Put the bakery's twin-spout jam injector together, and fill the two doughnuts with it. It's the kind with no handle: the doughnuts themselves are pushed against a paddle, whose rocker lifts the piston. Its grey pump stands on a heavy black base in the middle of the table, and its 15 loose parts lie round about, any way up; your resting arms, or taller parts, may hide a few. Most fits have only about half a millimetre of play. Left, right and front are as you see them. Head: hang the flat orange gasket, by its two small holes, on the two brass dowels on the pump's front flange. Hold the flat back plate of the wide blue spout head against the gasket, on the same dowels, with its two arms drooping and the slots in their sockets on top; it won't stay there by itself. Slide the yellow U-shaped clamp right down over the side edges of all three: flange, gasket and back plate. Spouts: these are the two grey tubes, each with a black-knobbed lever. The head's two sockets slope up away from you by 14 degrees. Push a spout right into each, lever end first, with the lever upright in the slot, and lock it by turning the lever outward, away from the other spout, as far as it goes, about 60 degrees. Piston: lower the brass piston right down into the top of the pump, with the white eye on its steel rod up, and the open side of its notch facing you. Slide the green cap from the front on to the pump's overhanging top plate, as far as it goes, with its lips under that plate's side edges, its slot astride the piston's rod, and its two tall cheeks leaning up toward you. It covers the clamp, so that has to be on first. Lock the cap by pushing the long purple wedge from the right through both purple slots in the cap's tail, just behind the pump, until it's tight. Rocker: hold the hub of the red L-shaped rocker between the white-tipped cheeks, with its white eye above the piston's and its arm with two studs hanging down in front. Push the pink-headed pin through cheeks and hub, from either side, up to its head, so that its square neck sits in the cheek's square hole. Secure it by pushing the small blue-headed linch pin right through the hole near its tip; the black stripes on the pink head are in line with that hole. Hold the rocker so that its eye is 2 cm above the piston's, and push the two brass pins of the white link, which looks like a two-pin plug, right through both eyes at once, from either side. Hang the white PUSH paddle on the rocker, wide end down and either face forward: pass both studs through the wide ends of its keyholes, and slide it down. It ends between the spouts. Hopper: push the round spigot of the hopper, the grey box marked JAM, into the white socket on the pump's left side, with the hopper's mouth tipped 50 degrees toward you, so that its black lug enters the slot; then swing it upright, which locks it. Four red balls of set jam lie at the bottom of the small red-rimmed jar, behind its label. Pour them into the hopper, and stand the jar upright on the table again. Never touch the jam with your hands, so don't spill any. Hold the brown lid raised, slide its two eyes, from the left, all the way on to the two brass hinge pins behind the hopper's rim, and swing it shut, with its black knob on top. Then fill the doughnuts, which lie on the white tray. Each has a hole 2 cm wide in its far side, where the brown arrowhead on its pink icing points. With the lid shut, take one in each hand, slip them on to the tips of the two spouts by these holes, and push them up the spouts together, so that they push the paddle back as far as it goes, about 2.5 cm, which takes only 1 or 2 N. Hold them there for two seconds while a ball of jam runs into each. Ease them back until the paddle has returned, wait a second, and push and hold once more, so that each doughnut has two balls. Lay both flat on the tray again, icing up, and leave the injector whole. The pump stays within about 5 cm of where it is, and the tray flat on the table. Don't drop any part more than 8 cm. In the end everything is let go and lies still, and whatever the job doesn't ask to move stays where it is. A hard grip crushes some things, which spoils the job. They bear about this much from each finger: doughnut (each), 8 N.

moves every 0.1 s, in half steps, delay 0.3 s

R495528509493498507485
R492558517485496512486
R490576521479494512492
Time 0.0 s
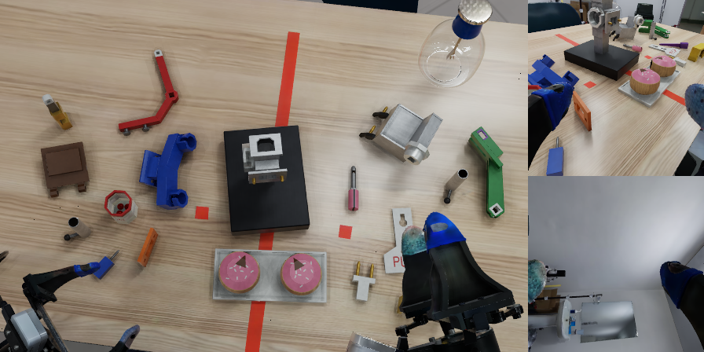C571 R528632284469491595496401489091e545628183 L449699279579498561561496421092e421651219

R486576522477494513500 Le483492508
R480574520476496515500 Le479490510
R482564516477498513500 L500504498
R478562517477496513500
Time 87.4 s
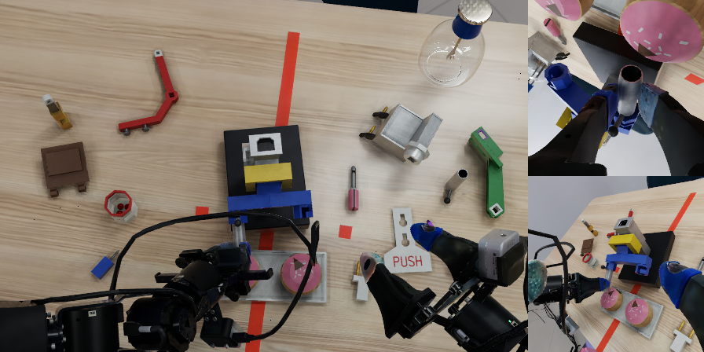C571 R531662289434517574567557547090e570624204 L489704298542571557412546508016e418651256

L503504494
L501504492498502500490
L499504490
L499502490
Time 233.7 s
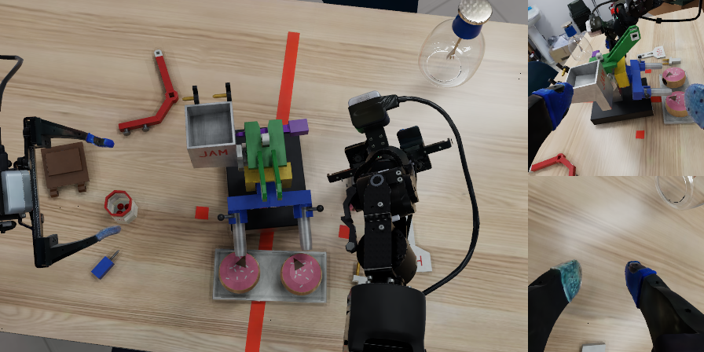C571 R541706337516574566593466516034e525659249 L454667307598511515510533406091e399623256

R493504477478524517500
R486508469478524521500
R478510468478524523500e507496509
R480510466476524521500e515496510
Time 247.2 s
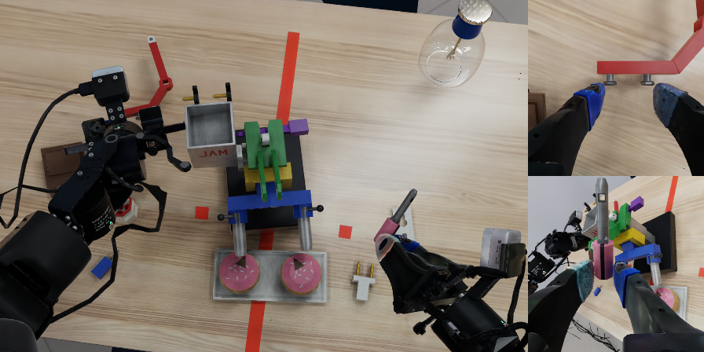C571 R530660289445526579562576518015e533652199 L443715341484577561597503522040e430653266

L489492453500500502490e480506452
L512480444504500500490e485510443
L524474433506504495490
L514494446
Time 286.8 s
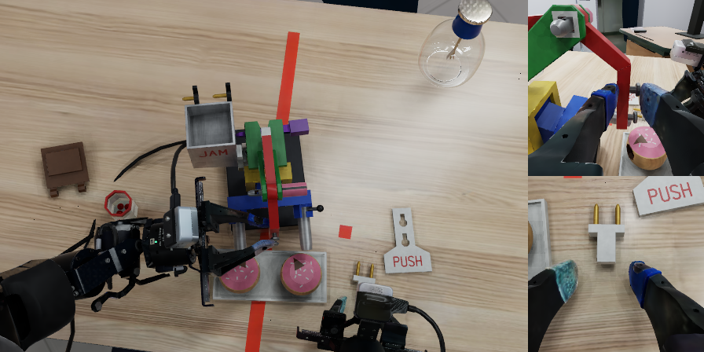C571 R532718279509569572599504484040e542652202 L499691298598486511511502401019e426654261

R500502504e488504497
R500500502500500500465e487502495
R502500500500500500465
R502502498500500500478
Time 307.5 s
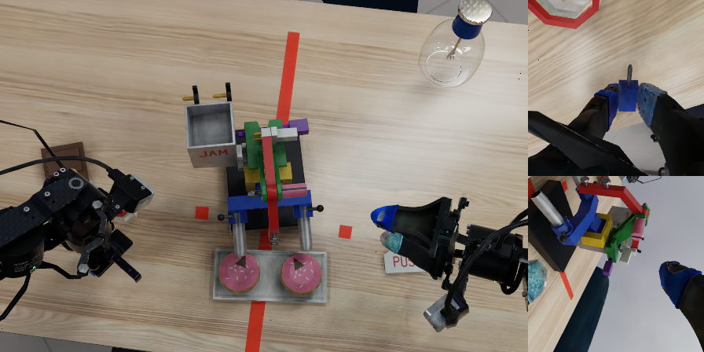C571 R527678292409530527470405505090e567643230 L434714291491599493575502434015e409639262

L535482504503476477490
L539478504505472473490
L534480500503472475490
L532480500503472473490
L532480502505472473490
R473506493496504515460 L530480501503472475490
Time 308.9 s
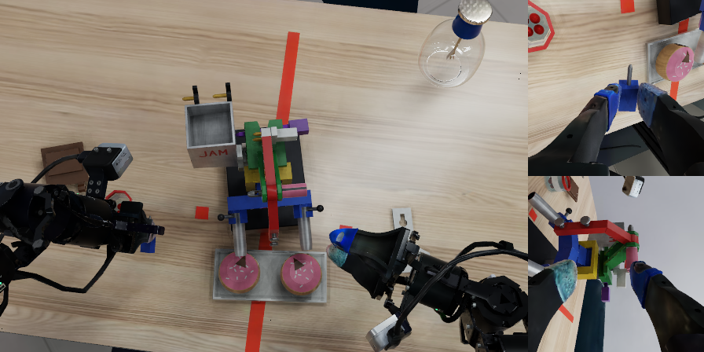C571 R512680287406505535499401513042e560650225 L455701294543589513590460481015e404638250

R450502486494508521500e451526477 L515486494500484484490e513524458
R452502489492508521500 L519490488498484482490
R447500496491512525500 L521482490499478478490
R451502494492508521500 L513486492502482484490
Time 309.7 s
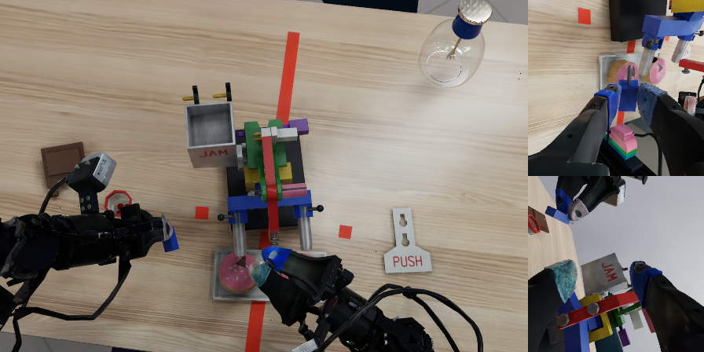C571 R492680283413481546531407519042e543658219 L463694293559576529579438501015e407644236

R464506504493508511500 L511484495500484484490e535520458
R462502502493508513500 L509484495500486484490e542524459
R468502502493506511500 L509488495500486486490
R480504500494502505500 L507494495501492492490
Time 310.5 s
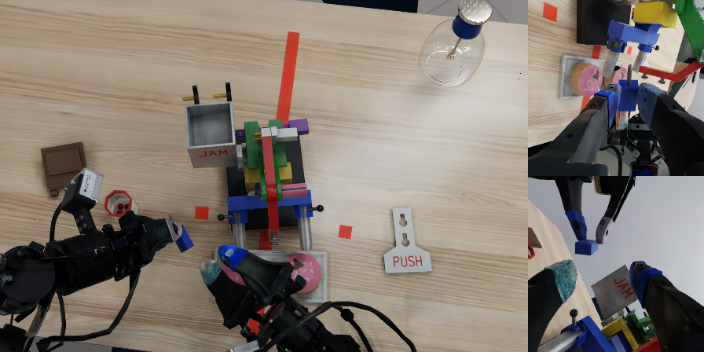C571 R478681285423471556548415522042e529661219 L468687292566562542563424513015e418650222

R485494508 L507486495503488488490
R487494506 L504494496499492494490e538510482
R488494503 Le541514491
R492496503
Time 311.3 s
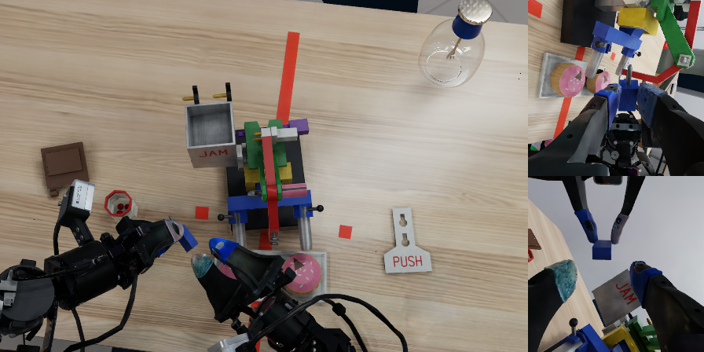C571 R476680287423471557548415522042e527661220 L470684291567555549554418519015e430654215

R494498499
R496498500
hold
hold
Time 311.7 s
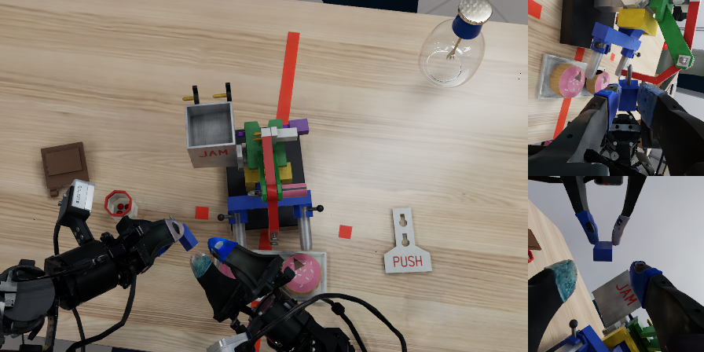C571 R475680287423471556548415523042e527661220 L470684291567555549554418519015e432655215

hold
hold
hold
R494500503
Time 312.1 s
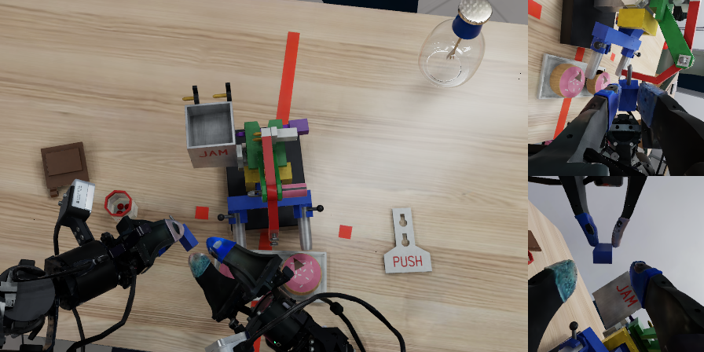C571 R475680287423471556548415523042e527661220 L470684291567555549554418519015e432655215

R491498507500500502500
R489498507
R493502507
R494504503
R498504502
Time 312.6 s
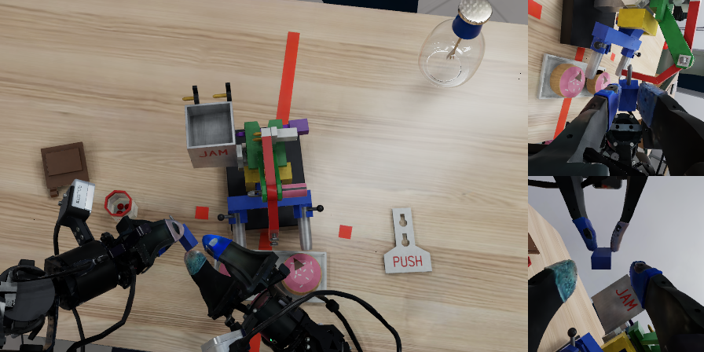C571 R473679287423470556549416522042e526662221 L470684291567555549554418519015e433655215

R498502502
R500502502498500500464
R500502500498500502464
R500502500500500502478
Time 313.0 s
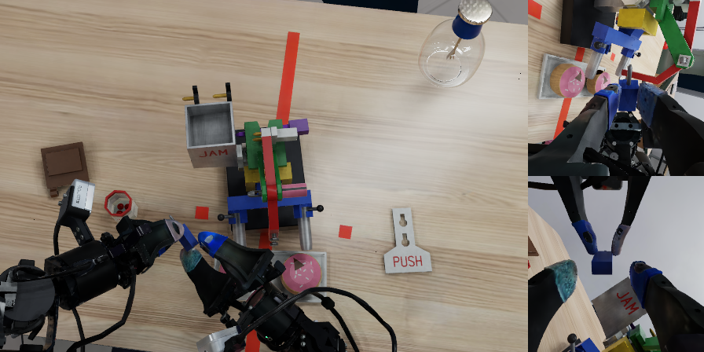C571 R472679288423470556549416522042e525662222 L470684291567555549554418519015e433655215

R502502502500500500491
R502502502500500500491
R502500500500500500491
hold
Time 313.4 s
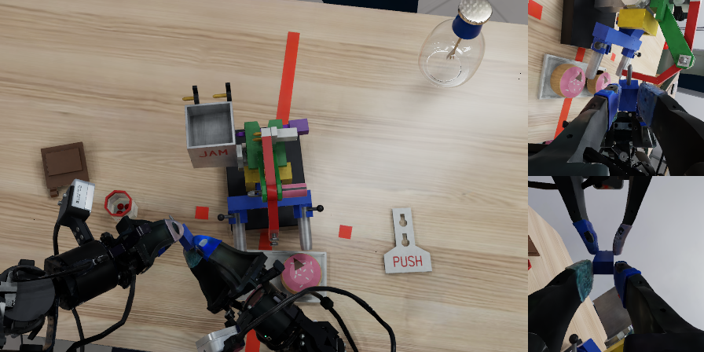C571 R472679288423470556549416523015e525662222 L470684291567555549554418519015e433655215

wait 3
L500502500500500500518
L500502500500500500518
L500500500500500500513
hold
hold
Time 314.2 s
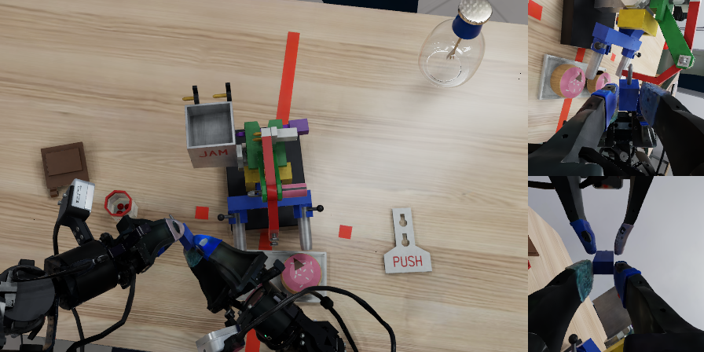C571 R472679288423470556550416523015e525662222 L470684291567555550554418518025e433655215

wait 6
R502496504487500493490 L483488488
R507494507472498487490 L465476476
R507484505470496483490 L466480486511500507500
R503478506472498483490 L476490499519500512500e532500482
R503474512474498483490 L485496510528498513500e543506485
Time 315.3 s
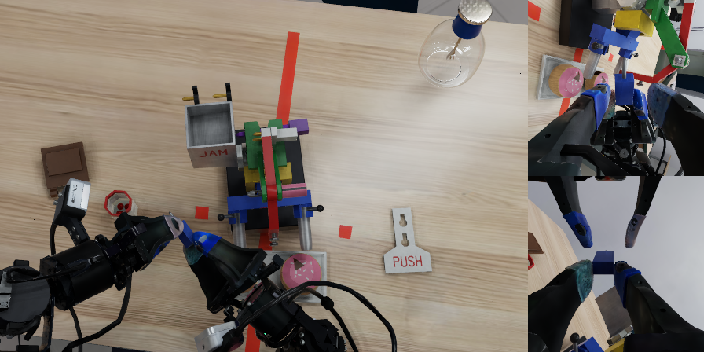C571 R472679290422476558547417530015e526661220 L469682290567554550553417518032e433655215

R504476516472498481490e534494496 L490498519534494512500
R504476520474498481490e529498507 L492500517535496510540
R500474520474496481490 L493504509533498510540
R505474528474498481490 L496506502531498508540
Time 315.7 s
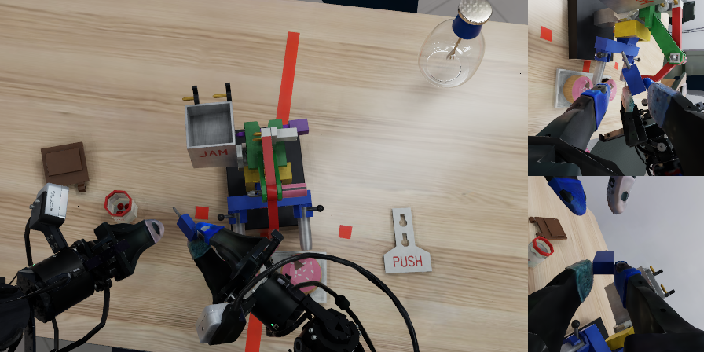C571 R473677293420501560536422550015e531660214 L464680291563550559560420503032e436654211

R509474529476500481490 L500504500533500506526e494484481
R514476531475500479490 L499504494533502504514e482480480
R509474527475500479490e534504569 L498506484533506506500
R513472527477500478490e584488601 L497506478533506506500
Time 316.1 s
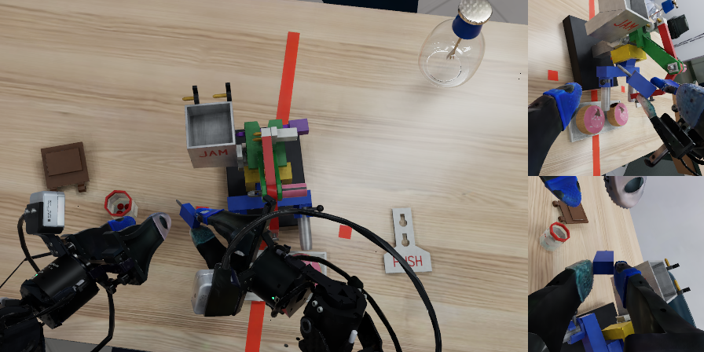C571 R473674297421527554523430568015e535660218 L462679295559536572566427482082e439653208

R516480518477494472490 L495504476533506504500e461478490
R520482516476496470490 L491502473532508500500e388452503
R520476516479496472490 L491504461531518505500
R522476514479498472490 L487504453529522507500
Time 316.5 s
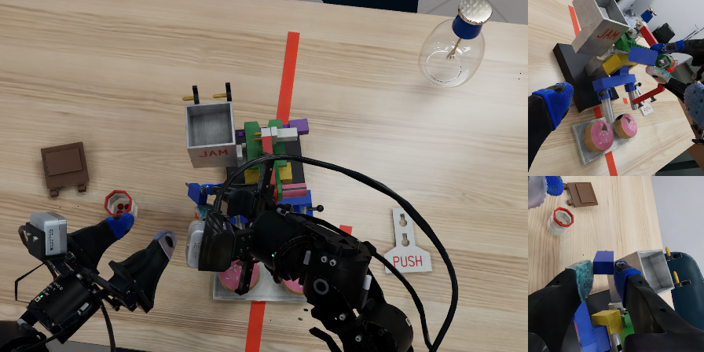C571 R475670303426549547515444582015e542659232 L462678295561517577567437461091e436649206

R523476511479498472490 L483498456531522505500
R525476509477498472490e511448579 L477496456531524505500
R529474511474500471490e511438579 L471492459530522503500
R533474508476500470490 L467488461530522503500
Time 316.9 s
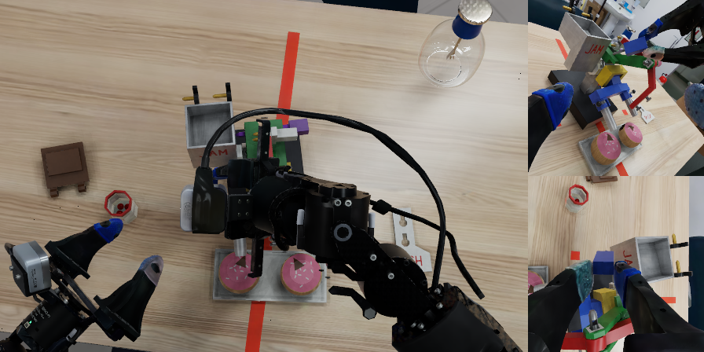C571 R478666305436569533503459591015e549652251 L460676290566496575563449441091e417641210

R533476506477502472490 L466486464530520501500
R521486506486502483490 L477494478518514502500
R520484502486500483490e514440535 L491502495504504502500e479488529
R527488491478500480490e518424538 L500500500e479486529
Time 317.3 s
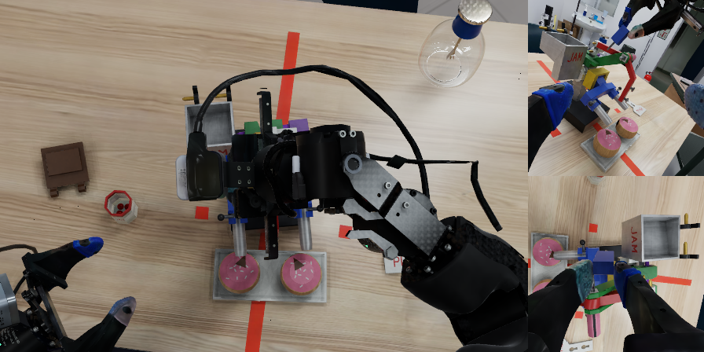C571 R484662305451586517495477597015e551641266 L454673282576480562553464423091e407636217

R529486505488504481490
R527498505488504483490
R522504495484502486490
R522500499488502487490 Le485490526
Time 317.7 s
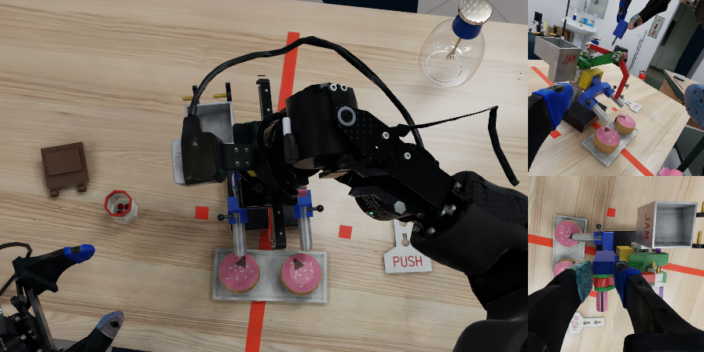C571 R486658304461592506491490599015e552630273 L452673280579479558551468420091e404634222

R514506500495502493490 Le483488530
R508514503
R504518504e508478501
R502514502e508472503
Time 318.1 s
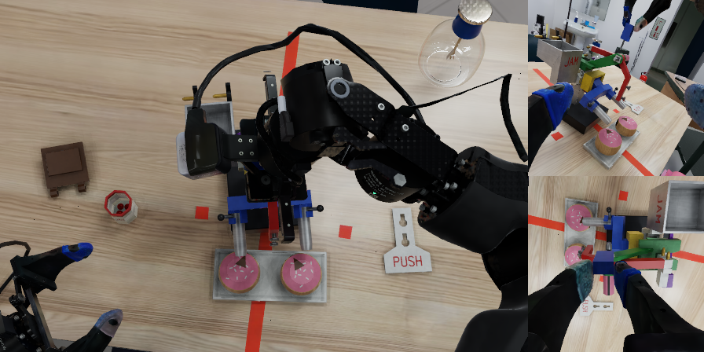C571 R489659304469595498490499600015e553623276 L452673280578478558551468420091e403634224

R509506505
R504506504 Le490492521
R502506504 Le490492521
R502504504
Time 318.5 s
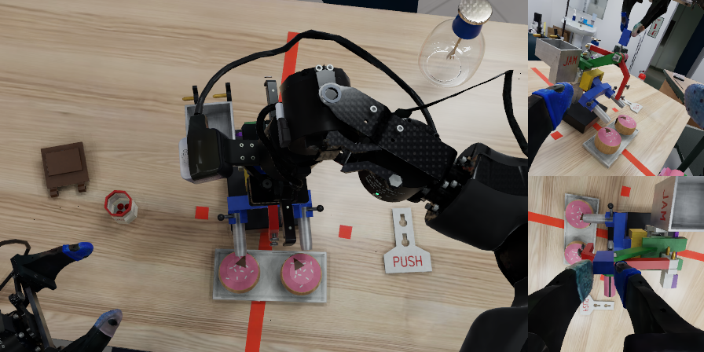C571 R490661303470595498490499599015e554620276 L452673280579478558550468420091e402633225

R502504502
R502504502
R502504502
hold
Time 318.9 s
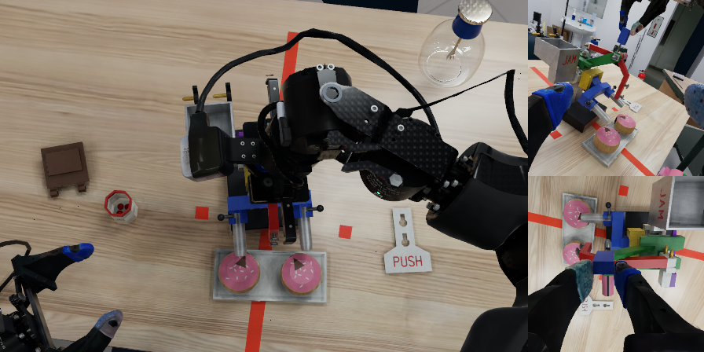C571 R490661304470595498491499600015e554620276 L452673280579479558550468420091e401632227

hold
hold
hold
hold
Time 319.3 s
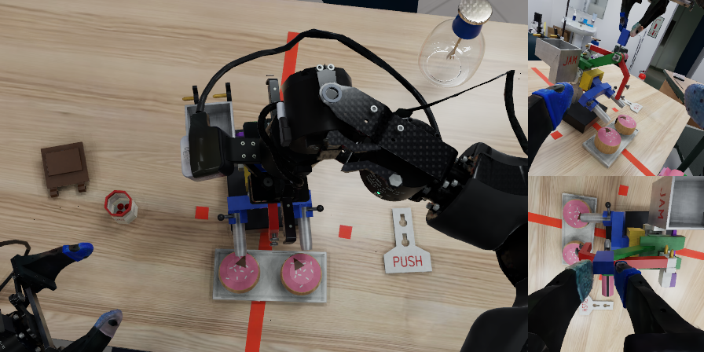C571 R490662304470595498491499600015e554620276 L452673280579478558550468420091e401632228

R500504500
R498506500498502500490
R500506500
R498504500
R498504498
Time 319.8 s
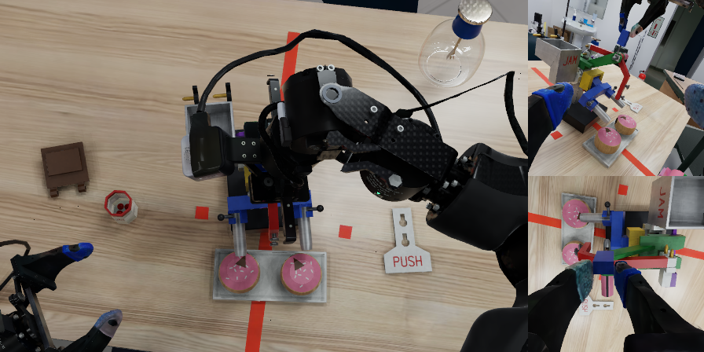C571 R490662304470595498492499600015e554621276 L452673280579478558550468420091e401632228

R498506500
R498508500
R500508500
R500504498
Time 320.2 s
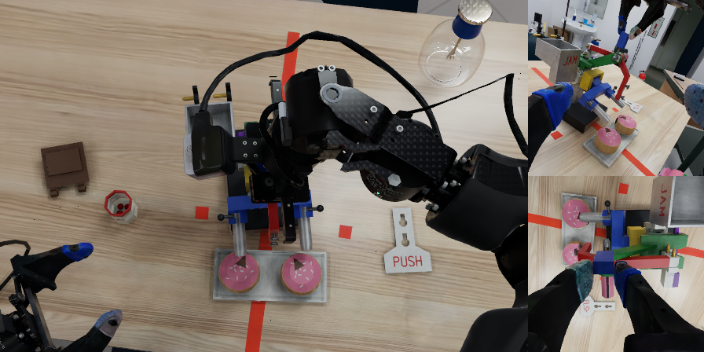C571 R491663305470595498493500600015e554621276 L452673280579478558550468420091e401632228

hold
hold
hold
R498508500
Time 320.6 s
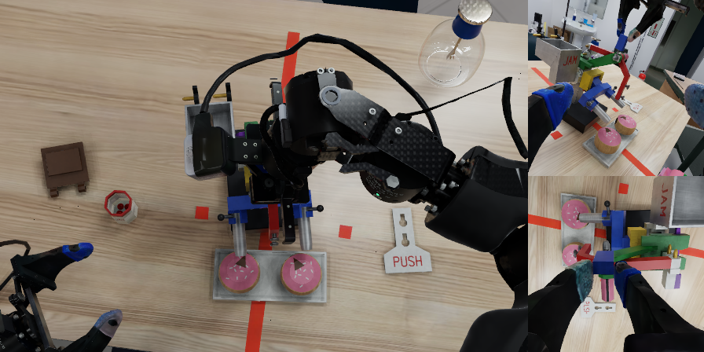C571 R491664305470595498493500600015e554622275 L452673280579478558550468420091e401632228

R498514500
R500516500
R500514500
R500514500
R502518500
R502518502
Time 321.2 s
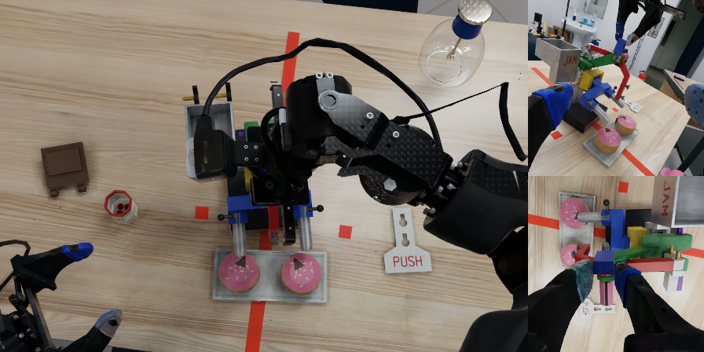C571 R491667305470595498493500600015e554623275 L452673280579478558550468420091e401632228

R502510500
R502504502
R504504502
R504506502
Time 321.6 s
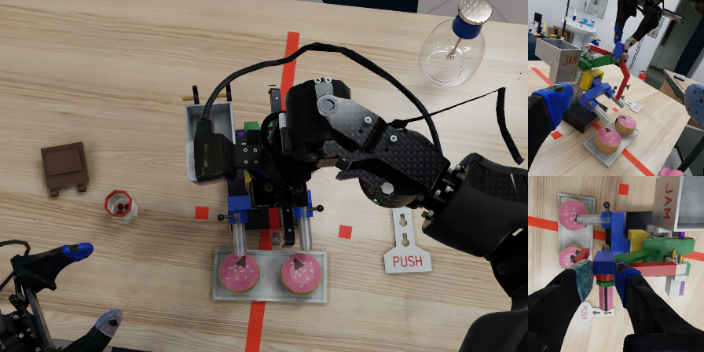C571 R490668305469595498493500600015e554624275 L452673280579478558550468420091e401632228

R504506502
R504504502
R504504502
R502504502
R502504502
R504506502
R504506502
R504504502
R504502502
R504498502500504500490
R504498502500502500526
R500498500500500500526
R500498500500500500519
hold
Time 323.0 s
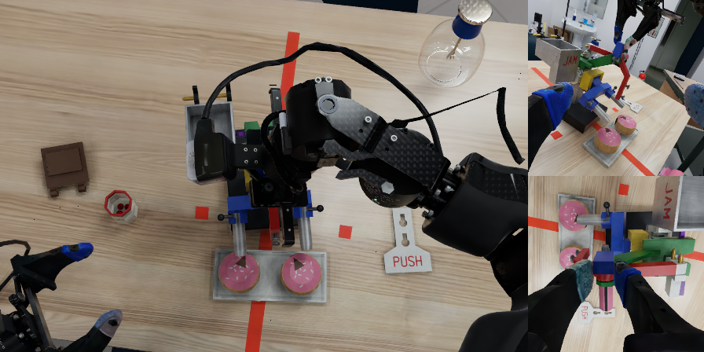C571 R490668305469595498493500600019e554624275 L452673280579478558550468420091e401632228

hold
hold
hold
hold
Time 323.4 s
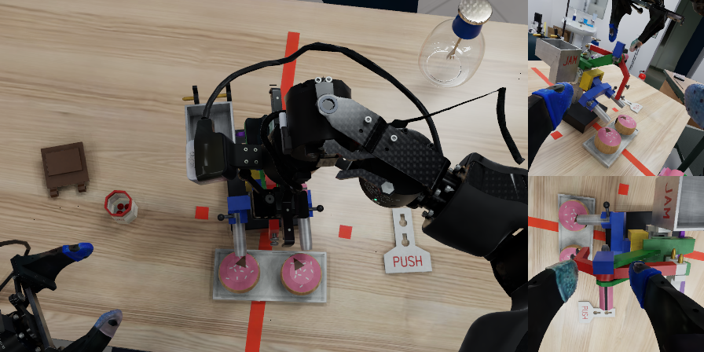C571 R490668305469595498493500600040e554624275 L452673280579478558550468420091e401632228

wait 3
R504476500500500502540
R512454499500500500540
R529460505505510506536
R541482503505520511517
R552510498506528513506
R550522498506532517500
